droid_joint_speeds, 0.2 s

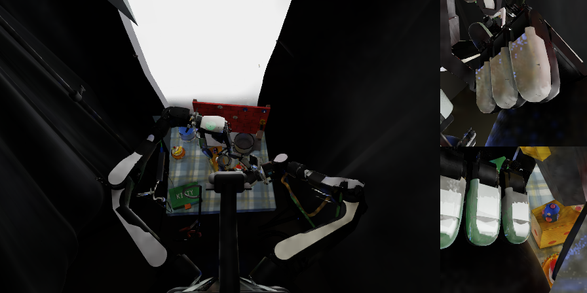R joints -36 -60 64 -90 62 -143, 362 -2 212, 69 72 1, 66 -63 40, 44, tips 49 113 70, 59 50 82, 27 85 -5, 45 78 -12, 57 81 -32. L joints 0 -80 97 -87 75 122, 377 18 260, -89 -27 -36, 19 -95 24, 60, tips 35 -116 75, 39 -33 83, 18 -76 6, 34 -76 -8, 48 -75 -21. Camera -30 3 1076, 47 2 -88, 1 -100 -1

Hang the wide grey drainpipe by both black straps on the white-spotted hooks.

[0.15, 0.07, -0.09, -0.19, -0.25, 0.45, 1.00, 0.000, 0.000, 0.000, 0.000, 0.000, 0.000, 0.000, 0.000, 0.000, 0.000, 0.000, 0.000, 0.000, 0.000, 0.000, -0.16, 0.35, -0.17, 0.32, -0.04, 0.14, 0.31, 0.000, 0.000, 0.000, 0.000, 0.000, 0.000, 0.000, 0.000, 0.000, 0.000, 0.000, 0.000, 0.000, 0.000, 0.000]
